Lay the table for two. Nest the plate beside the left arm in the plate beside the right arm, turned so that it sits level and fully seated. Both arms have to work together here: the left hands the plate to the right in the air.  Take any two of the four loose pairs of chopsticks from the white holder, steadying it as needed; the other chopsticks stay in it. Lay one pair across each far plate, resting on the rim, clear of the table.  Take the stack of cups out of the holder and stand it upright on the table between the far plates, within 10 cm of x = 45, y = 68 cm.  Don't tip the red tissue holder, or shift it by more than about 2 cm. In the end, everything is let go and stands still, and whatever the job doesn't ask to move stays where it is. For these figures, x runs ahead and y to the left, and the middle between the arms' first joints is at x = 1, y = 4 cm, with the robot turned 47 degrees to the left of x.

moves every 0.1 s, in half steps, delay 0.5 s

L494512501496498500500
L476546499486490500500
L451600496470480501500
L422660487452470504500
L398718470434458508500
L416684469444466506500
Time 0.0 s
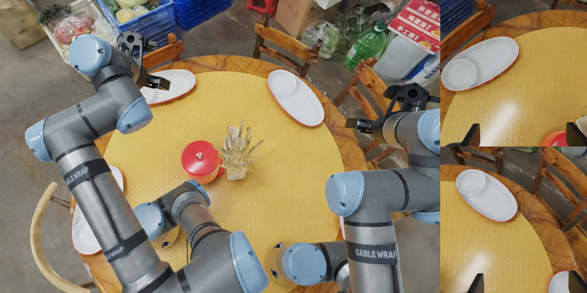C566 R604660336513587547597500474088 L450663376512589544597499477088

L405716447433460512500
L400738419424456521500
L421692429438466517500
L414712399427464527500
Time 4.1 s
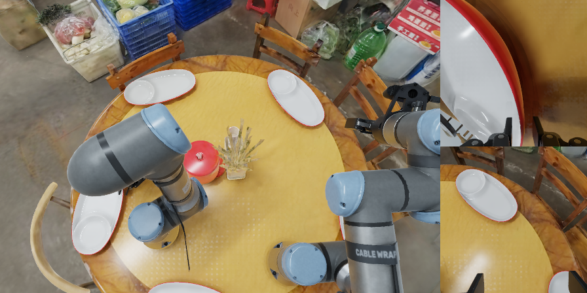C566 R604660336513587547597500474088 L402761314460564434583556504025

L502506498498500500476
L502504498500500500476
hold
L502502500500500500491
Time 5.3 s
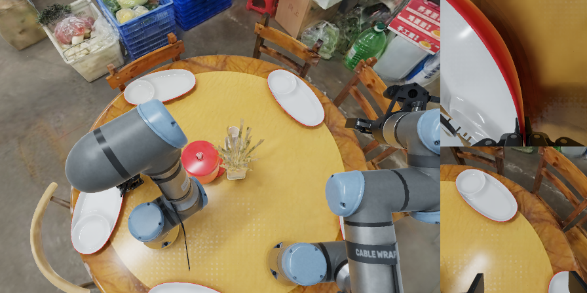C566 R604660336513587547597500474088 L402762312460563434583556504005

L498490502
L498494502
L498496502
hold
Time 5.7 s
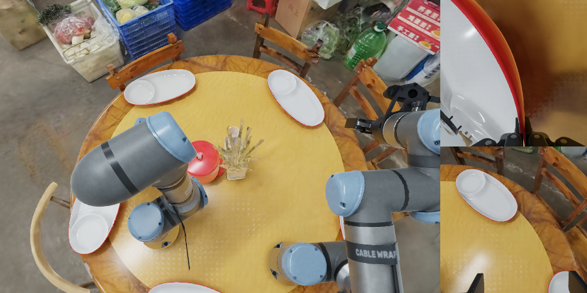C566 R604660336513587547597500474088 L402757312460563434583556504005

hold
L485482526500494500496
L472464552500490500496
L458440585500480500496
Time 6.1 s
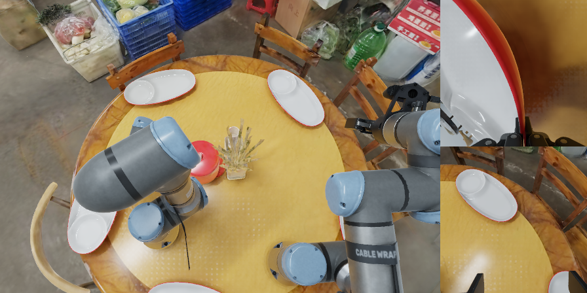C566 R604660336513587547597500474088 L402755312460563434583556504005

L447422613500474500496
L447408633500466500496
L450400647500462500495
L465422615500470500496
L478420621500464500496
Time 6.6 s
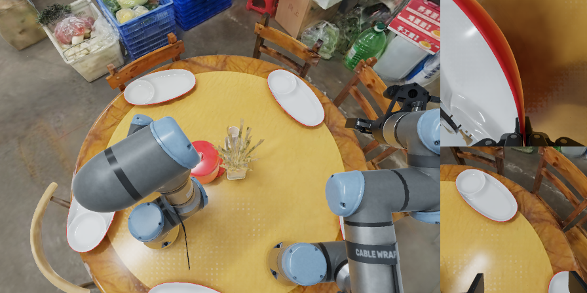C566 R604660336513587547597500474088 L401754315461563433583556505005

L491418628500460500496
L508410640500452500496
L524402652500446500496
L524422618500456500496
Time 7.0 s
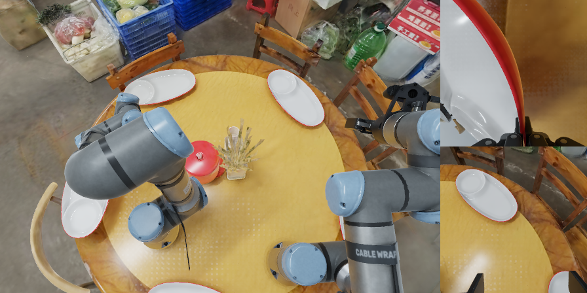C566 R604660336513587547597500474088 L394744329470563429581556516005

L542420616500454500496
L554418617500450500496
L573410624500444500496
L586404631500438500496
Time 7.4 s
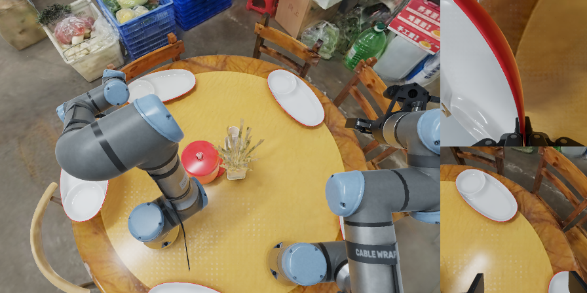C566 R604660336513587547597500474088 L393734345482564425578556529005

L570424603498452500496
L578424598498450500496
L585424593498448500496
L599418591500442500495
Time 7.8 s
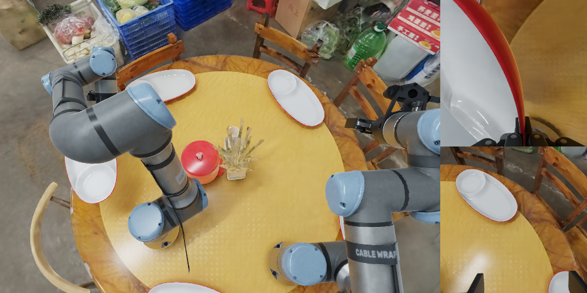C566 R604660336513587547597500474088 L397724360498564423570556544005

L609414590500436500496
L620412581500434498496
L625412572500432498496
L633412555500432498496
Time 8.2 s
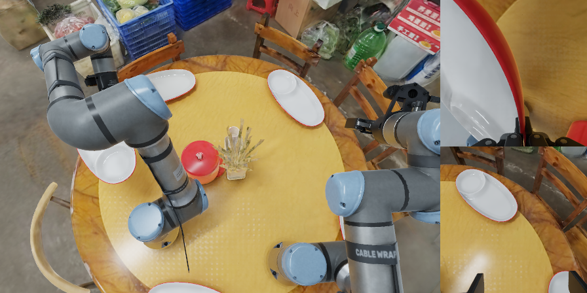C566 R604660336513587547597500474088 L406714374515564424558556559005

L638412544500432500496
L644408526500432500496
L646406513500432500496
L653404496498430498496
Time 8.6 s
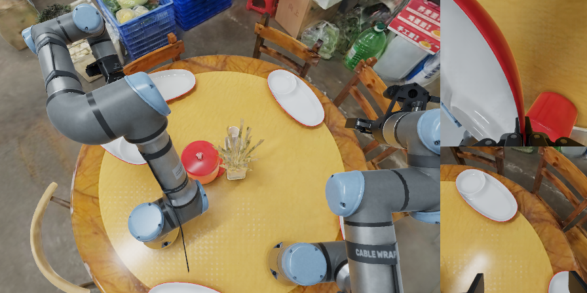C566 R604660336513587547597500474088 L419704384534564431542556572005

L655402486498430498496
L621424486500448498496
L622422480500448500496
L626420475500448500496
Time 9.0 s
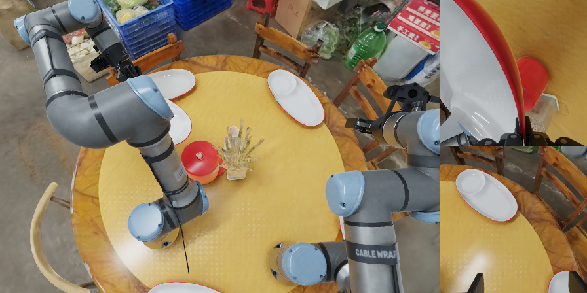C566 R604660336513587547597500474088 L435693390552564443520556581005

L639412470500442500496
L651406466500436500496
L618426474500450498496
L620424472500448498496
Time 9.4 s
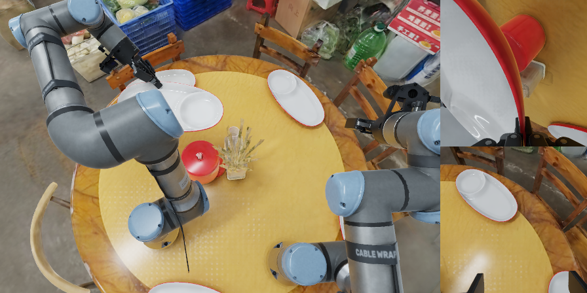C566 R604660336513587547597500474088 L453682389566563459497556583005

L624420472500448498496
L637412470500442498496
L649404467500438498496
L618426472500450498496
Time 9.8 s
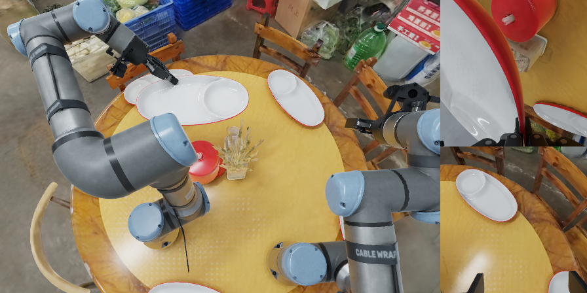C566 R604660336513587547597500474088 L469672386573564475478556580005

L608430473500454498496
L600436476500458498496
L575452483500470498496
L553466488502478498496
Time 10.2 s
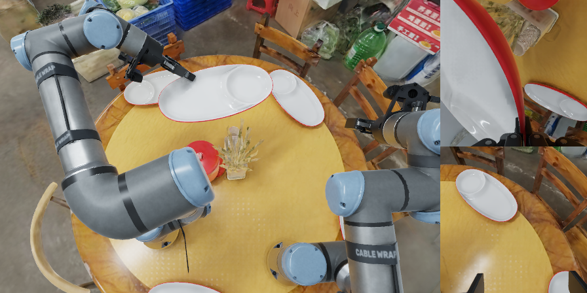C566 R604660336513587547597500474088 L484663382577564492461556573005

L529480493502488498496
L516488496502494500496
L508494497
L504496500
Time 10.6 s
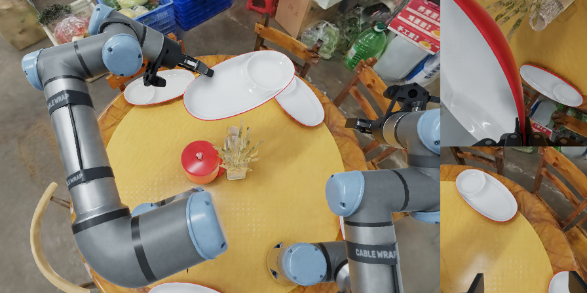C566 R604660336513587547597500474088 L497654379577564508447556563005

hold
hold
hold
R496500502
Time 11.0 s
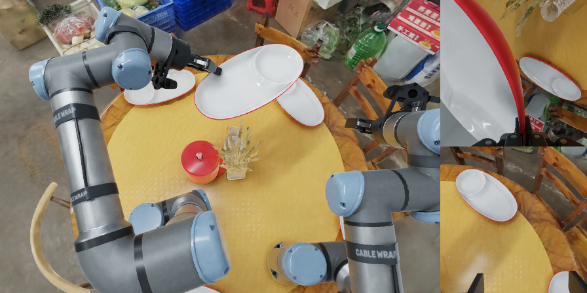C566 R604660336513587547597500474088 L502651378576563514443556560005

R485496508503504506500
R470492518503508512500
R449486526506512519500
R426480537509518529500
R404474543510522537500
R385470548511526543500
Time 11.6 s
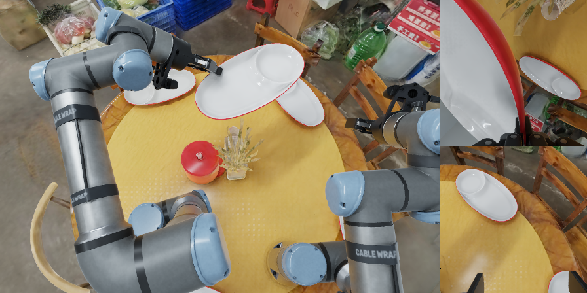C566 R604660337513587547597500474088 L503650378576564514442556560005

R367466550510530549500
R352462547506532554500
R342460542503534558500
R335458535499534561500
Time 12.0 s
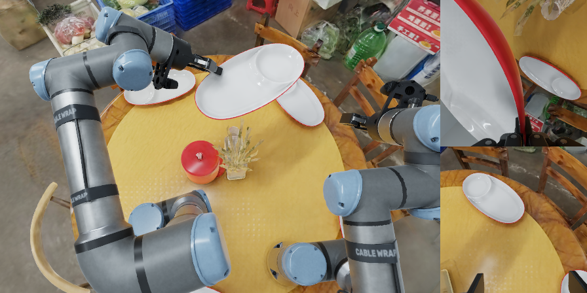C566 R598659339509587548595507469088 L503650378576564514442556560005

R332458527495532563500
R333458519493532561500
R338460511491530559500
R347462504488528554500
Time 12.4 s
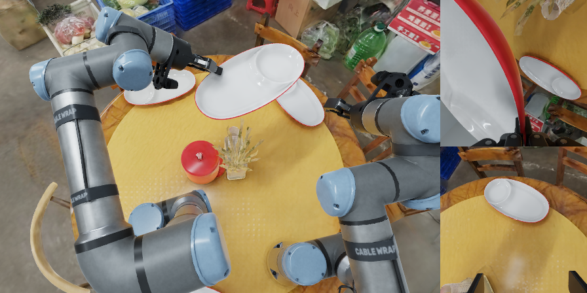C566 R583655345498586551587527459088 L503650378576564514442556560005

R361464498486524550500
R380468494485520542500
R403474493488516534500
R429480492491512525500
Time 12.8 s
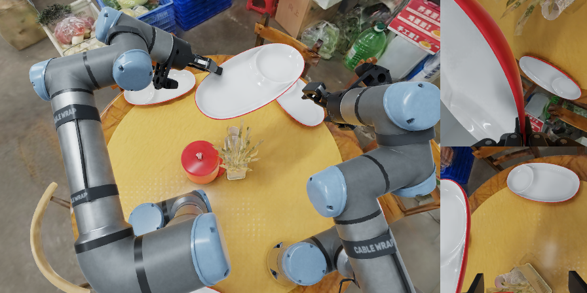C566 R563651349483584552571547447088 L503650378576564514442556560005

R453488495494508517500
R473492497497504510500
R486496500
R494496499
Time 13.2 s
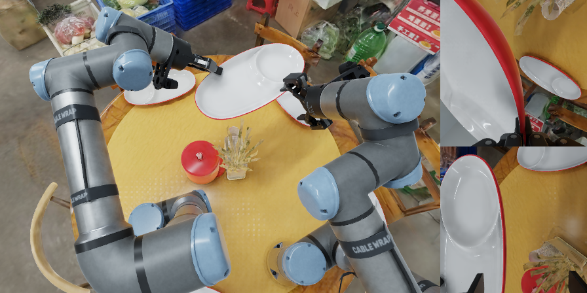C566 R546646349471582550554557438088 L503650378576564514442556560005

R496498500
hold
hold
hold
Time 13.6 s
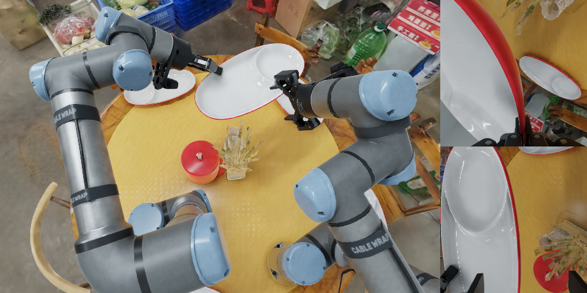C566 R540645348466581548547559434088 L503650378576564514442556560005

R496506504500500500460
R493512509498500500460
R493514511498500498460
R491518511
R491520513500500498460
